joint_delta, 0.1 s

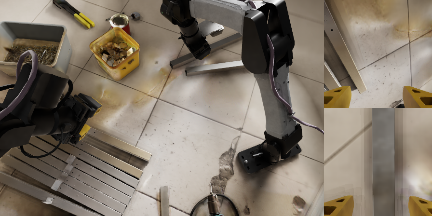R joints 17 133 109 -73 25 102, 427 -341 42, 3 -42 -91, -99 -11 2, 51. L joints -51 93 79 -48 7 -84, 236 74 170, 21 -44 -87, 46 -74 49, 48. Camera 0 -12 683, 36 -17 -92, -36 -93 3

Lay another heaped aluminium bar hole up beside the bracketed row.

R502502444557500501501 L500500500500500500501
